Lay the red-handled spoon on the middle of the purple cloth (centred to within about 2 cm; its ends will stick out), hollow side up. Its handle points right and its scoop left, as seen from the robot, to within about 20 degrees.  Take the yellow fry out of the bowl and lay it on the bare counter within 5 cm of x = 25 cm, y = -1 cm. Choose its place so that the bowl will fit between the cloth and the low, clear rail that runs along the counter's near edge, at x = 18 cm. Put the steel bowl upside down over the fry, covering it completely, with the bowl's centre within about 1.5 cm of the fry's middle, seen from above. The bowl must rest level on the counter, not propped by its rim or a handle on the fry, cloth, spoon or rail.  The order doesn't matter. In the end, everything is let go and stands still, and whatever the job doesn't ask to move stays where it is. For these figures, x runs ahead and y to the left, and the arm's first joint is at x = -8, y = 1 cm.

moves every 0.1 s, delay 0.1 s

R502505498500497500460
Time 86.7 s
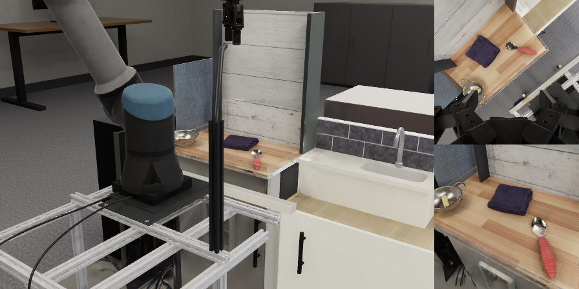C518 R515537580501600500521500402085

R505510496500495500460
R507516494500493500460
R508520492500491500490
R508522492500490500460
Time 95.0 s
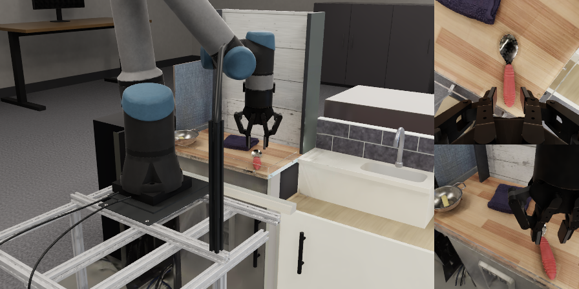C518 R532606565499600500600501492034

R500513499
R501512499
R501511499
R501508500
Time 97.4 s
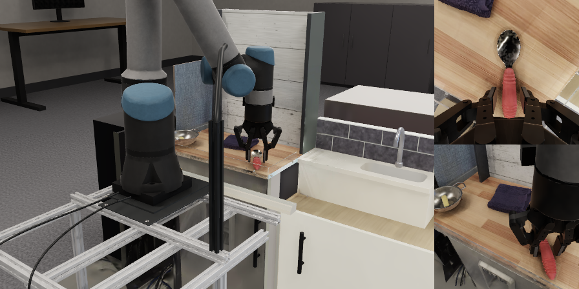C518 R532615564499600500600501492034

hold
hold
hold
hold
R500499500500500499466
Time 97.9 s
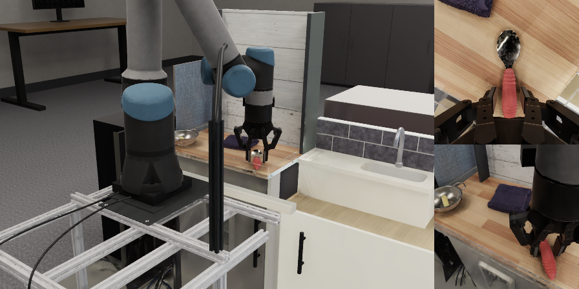C518 R532615564499600500600501492034

R500499500500500499466
R500499500500500499466
hold
R500499500500500500474
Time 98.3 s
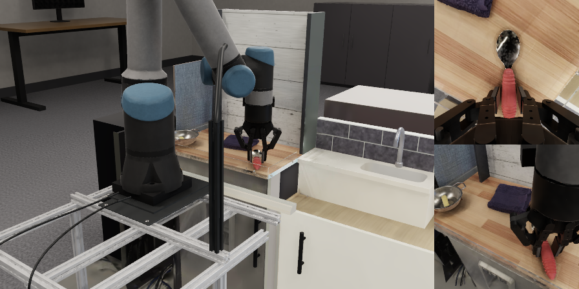C518 R532615564500600500600500492023

R499499499500500500480
R499499499500500500480
R499499499500500500480
hold
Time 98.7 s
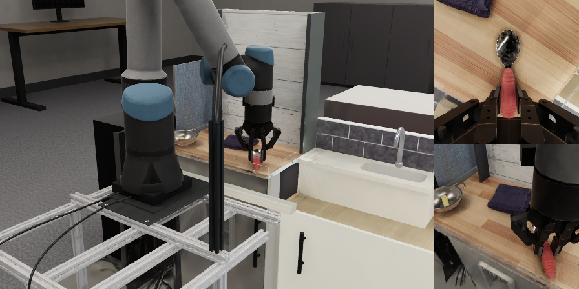C518 R532615564500600500600500492020

hold
hold
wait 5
R500485504500496500490
R499470507500492500490
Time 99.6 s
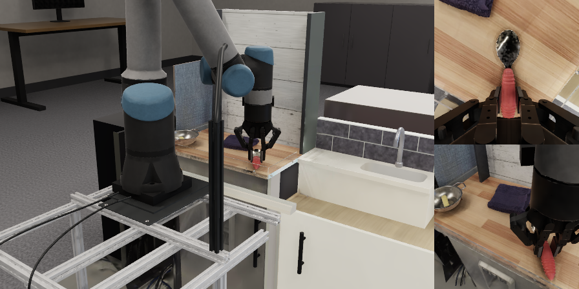C518 R532615564500600500600500492020

R498466515500485500490
R497466522500478500490
R497474525500478500490
R497482527500479500490
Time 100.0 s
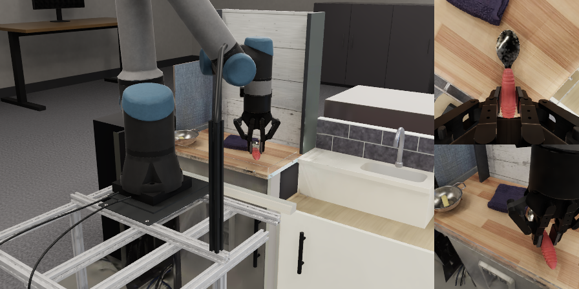C518 R531608567500600500600500503020

R497487526500481500490
R497491526500483500490
R498493522500486500490
R497495522500487500490
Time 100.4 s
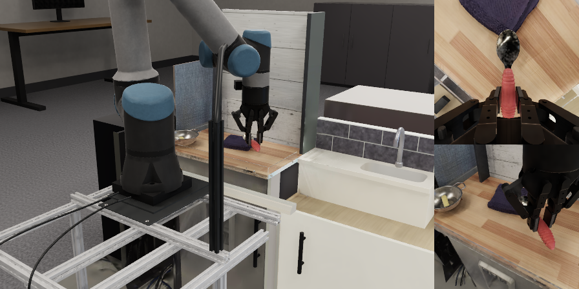C518 R530605573499600500598501519020

R497497523500488500490
R497497524500488500490
R497498525500488500490
R497498525500488500490
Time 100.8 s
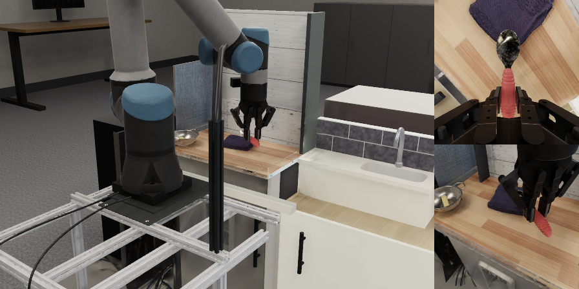C518 R529604578499600500596500529020

R497499522500490500490
R497499522500490500490
R497500522500489500490
R497500524500489500490
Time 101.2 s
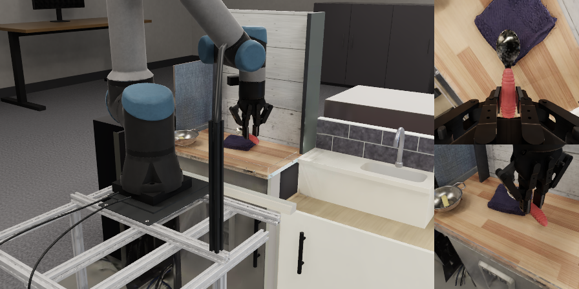C518 R529603583500600500593500537020

R497501525500488500490
R497501525500488500490
R497501522500489500490
R497501522500489500490
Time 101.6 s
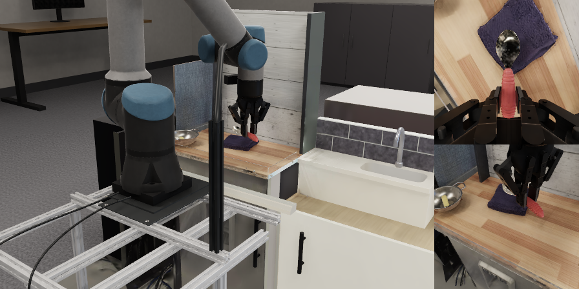C518 R528603588499600500589501545020

R497501523500488500490
R497502524500487499490
R497502524500487499490
R497503523500487499490
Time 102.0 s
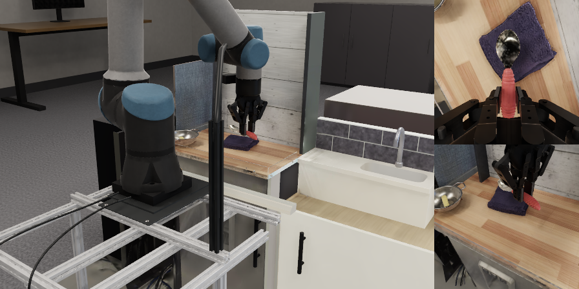C518 R527604593499600500585501553020

R498504521500487500490
R498504520500487500490
R499505518500487500490
R499505517500487500490
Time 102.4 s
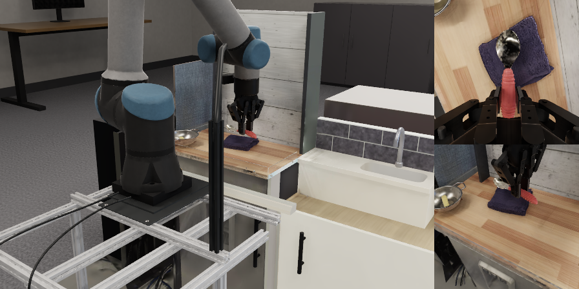C518 R526604598500600500578500562020

R499505515500488500490
R499504512500490500490
R500505510500492500490
R500506508500493500490
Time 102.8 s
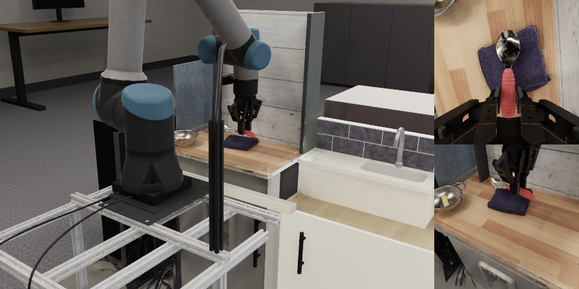C518 R525606602499600499571501570020

R500507507501494500490
R500507507501495499490
R500507506501495499490
R500507506500496500490
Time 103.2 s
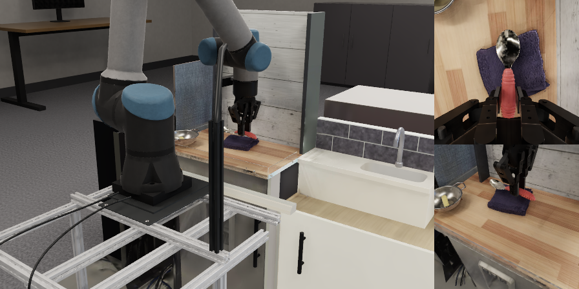C518 R525607603500600500567500574020

R500507505500496500490
R499506504500496500490
R500505504500496500490
R500504504500497500490
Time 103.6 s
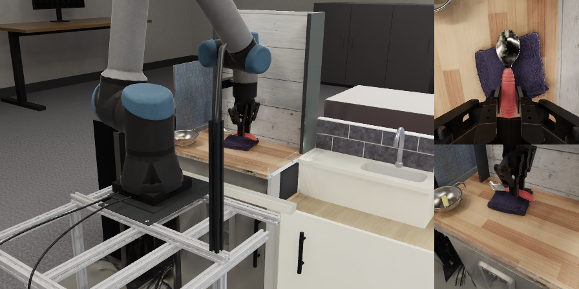C518 R525608604500600500565500576020

R500504503
R501504503
R501504502
R501504502
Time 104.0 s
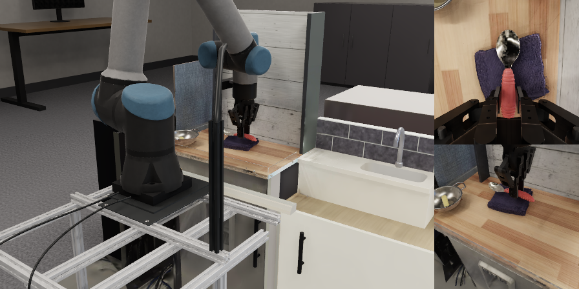C518 R525609604499600500563501577020

R501505502
R501505502
R500505502
R500505501
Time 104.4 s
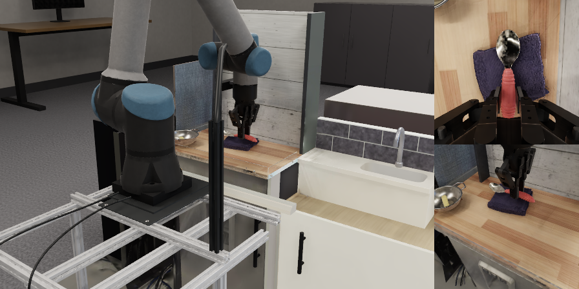C518 R525610605500600500563500577020

R500505501
R499505501
R499504501
R499503501
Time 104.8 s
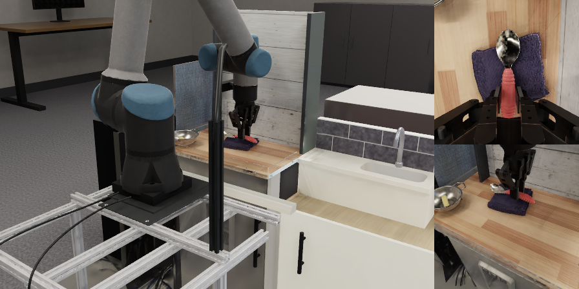C518 R525611605500600500563500577020

R499502501
R499502501
hold
hold
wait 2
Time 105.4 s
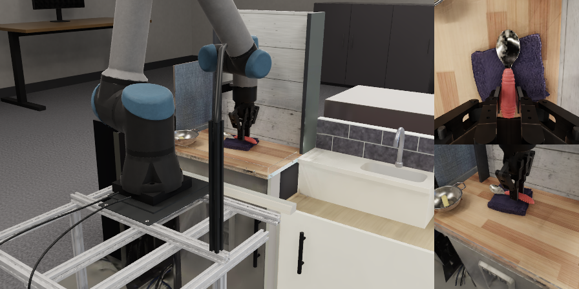C518 R525612605500600500563500578020

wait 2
R501500499500500500514
R501500499500500500511
R501500499500500500511
R500499500500500500511
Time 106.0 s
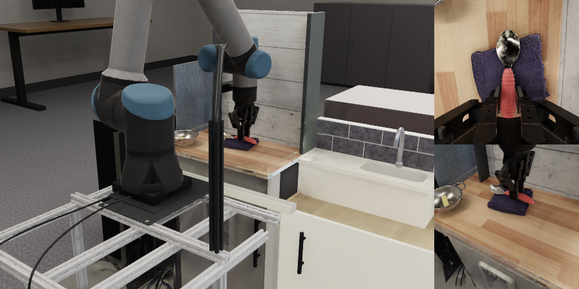C518 R525612605500600500563500578020

R500499500500500500510
hold
hold
hold
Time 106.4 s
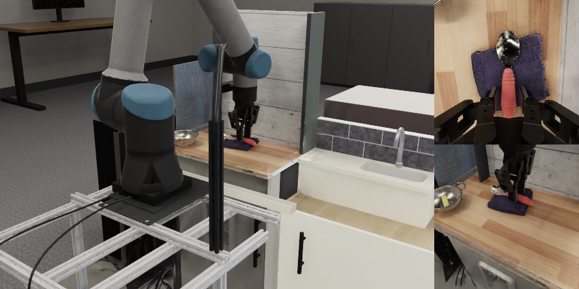C518 R525612605500600500563501577031

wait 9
R497488500501505500500
R493475501502510501500
R488474501503513501495
R483476501504515502495
R480482501504516502495
R477487501503516502490
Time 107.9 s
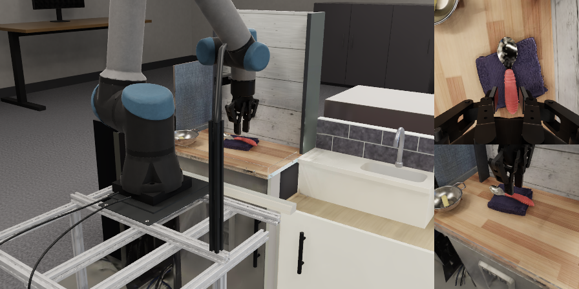C518 R523606605499600502570499571029

R481492501502512502500
R480495500502511502500
R479497500502509502500
R476498500502509502504
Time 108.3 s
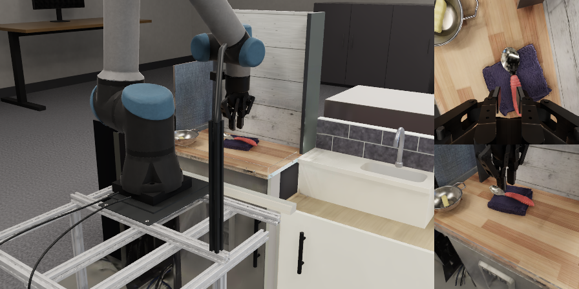C518 R518603606498600505578499563022

R474499500502509501505
R474499501502509501505
R474499501502509501505
R475499501502509501500
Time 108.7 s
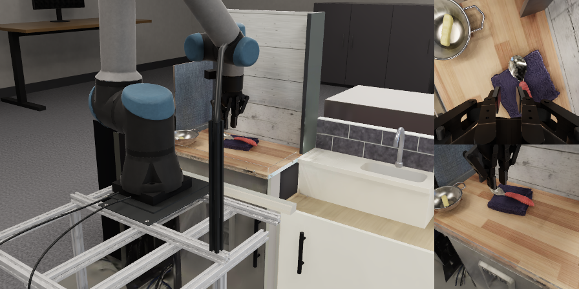C518 R513602606497600506582499557024

R474500501502508501500
R474500500502508501500
R474501500502508501500
R474501500502508501500
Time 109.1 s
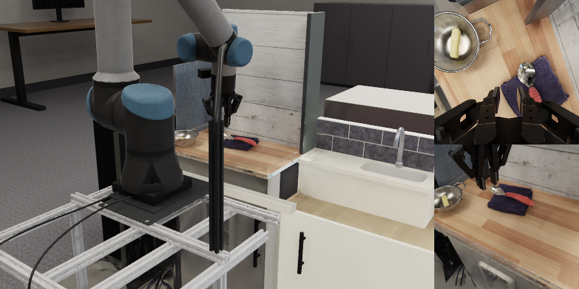C518 R507602606497600508586498551026

R474501501501508501500
R474501501501507501500
R474501501501507501500
R476501501501506501500
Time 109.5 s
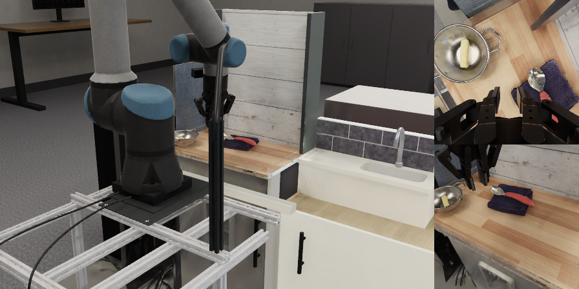C518 R501602606497600509589498545026

R476501500502507501500
R476502500502507501500
R475502500502507501500
R476502500502507502500
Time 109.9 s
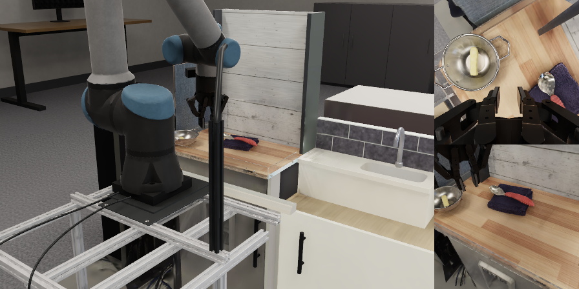C518 R495602606497599511592498540026

R477502501502507502500
R478502501501506501500
R480502500501506501500
R482502500501505501500
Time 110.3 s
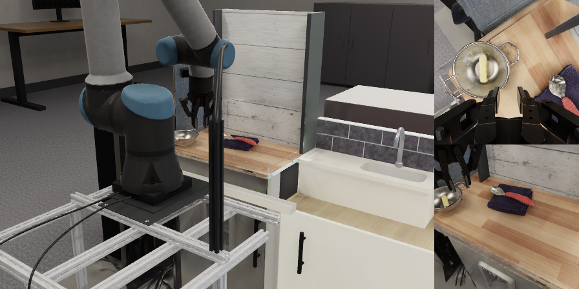C518 R490602607497599513594499535025

R483502500501505501500
R485502500501504501500
R488501500501504501500
R489502500501504501500
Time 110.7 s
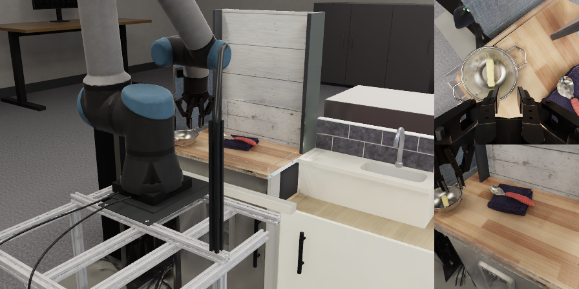C518 R486602607497599513595499531025

R490502500501504501500
R490502500501505500500
R490502500501505500500
R491502499501505500500
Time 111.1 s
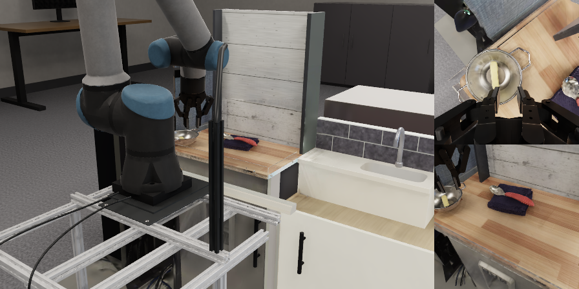C518 R484603607497599514596499527025

R492502499501505501500
R493502499501504501500
R493502499501504501500
R494502499501503501500
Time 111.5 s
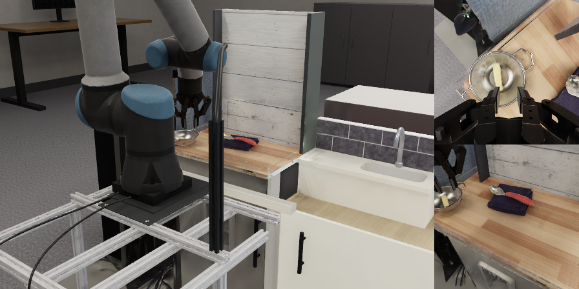C518 R482603607497599515597499523025

R494502500500503500500
R494502500500503500500
R494502500
R494502499500503501500
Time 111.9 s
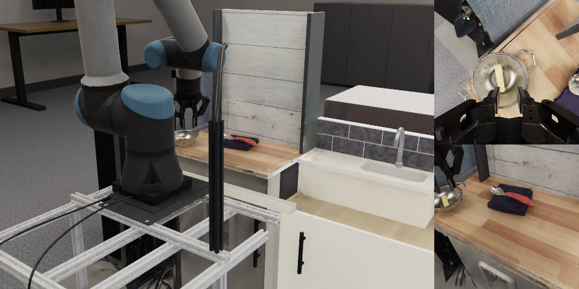C518 R481603607497599516598499521025

R494503499
R495503499501503501500
R495503499
R495503499501503501500
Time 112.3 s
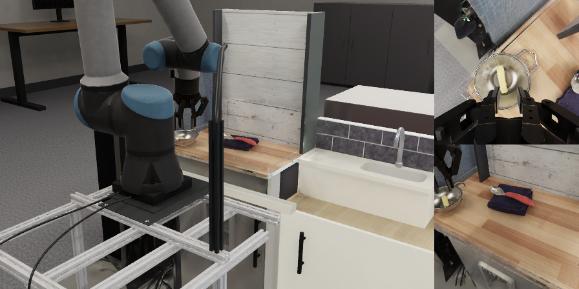C518 R480603607497599516598500519025

R494502499
R495502499
R496502499
R497502499
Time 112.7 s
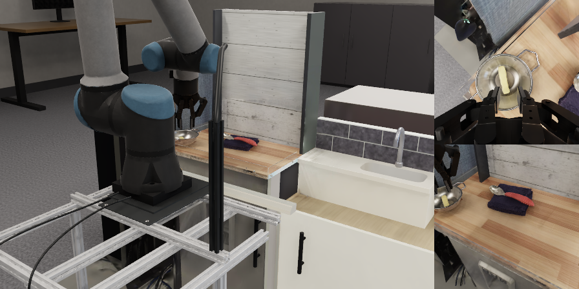C518 R479603607497598517599500517025

R498501499
R498501499
hold
hold
hold
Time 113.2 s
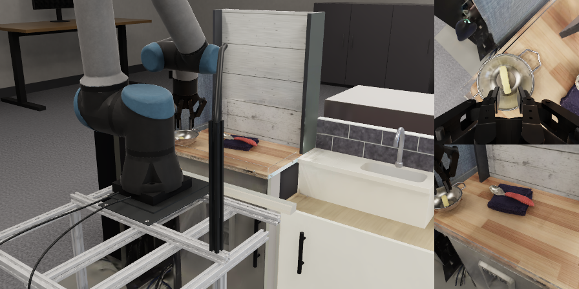C518 R479604607497598517599500516025

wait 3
R499504502500496500500
R498508504500493500500
R497511505500489500500
R497512505500489500500
R497512504500489500500
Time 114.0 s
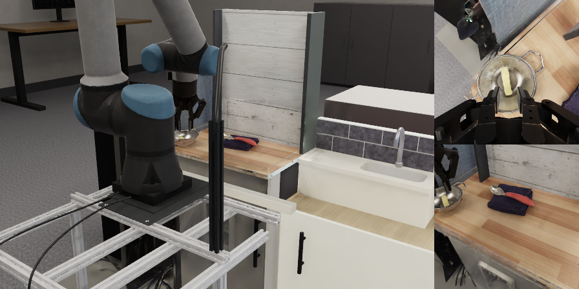C518 R478605607496598517598500521025

R497512504500490500500
R498512504500490500500
R498512503500491500500
R498511503500491500500
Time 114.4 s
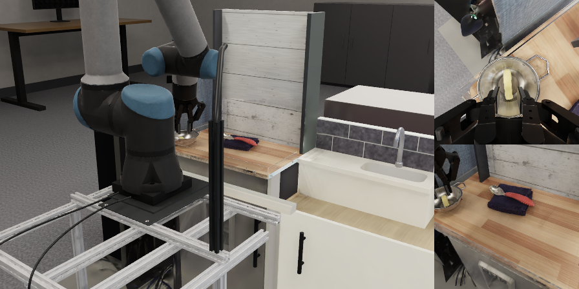C518 R477608608495598517596500529025

R499509502499493500500
R499509501499495500500
R499508501
R500508502
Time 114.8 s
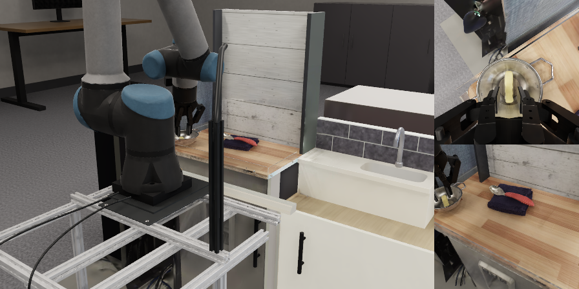C518 R477610609494598516594500535025

R500507502
R500507502
R500506501
R500506501
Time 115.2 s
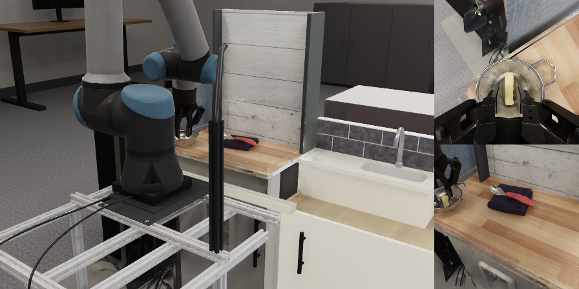C518 R477611609493598516593500536025

R500506501
R500506500
R500506500
R500505500
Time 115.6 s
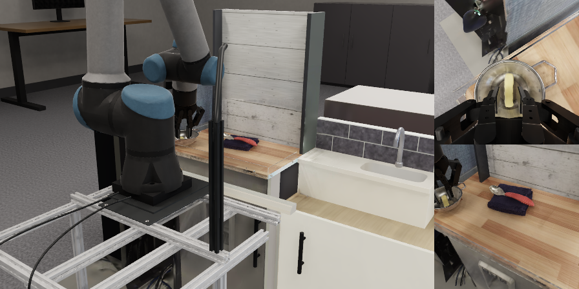C518 R477612610494598516593500536025

R500505500
R500505500
R500505500
R500506500
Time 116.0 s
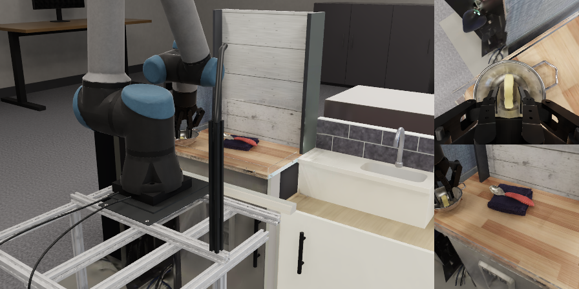C518 R477613610494598516593500536025

R500506500
R500506499
R500505499
R500503499
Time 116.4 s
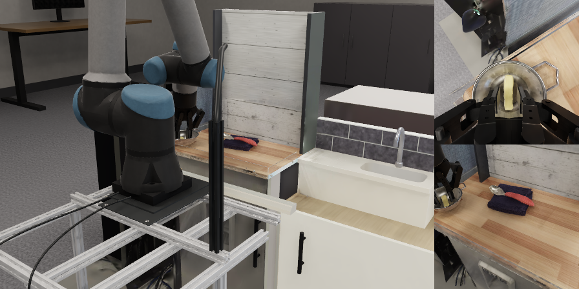C518 R477614610494598516593500536025

R500503499
R500502499
hold
hold
